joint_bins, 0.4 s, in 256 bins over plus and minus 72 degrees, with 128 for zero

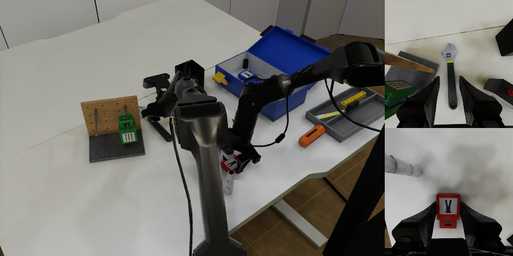R joints 46 128 -87 10 48 -53, 284 38 13, -1 17 -98, 100 6 0, 45. L joints -26 132 -102 33 39 -44, 537 135 58, 56 9 -82, -1 -99 -12, 40. Camera -230 524 803, 61 -41 -68, -56 -83 0

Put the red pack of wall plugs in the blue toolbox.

123 117 128 123 139 139 0 128 128 128 128 128 128 102
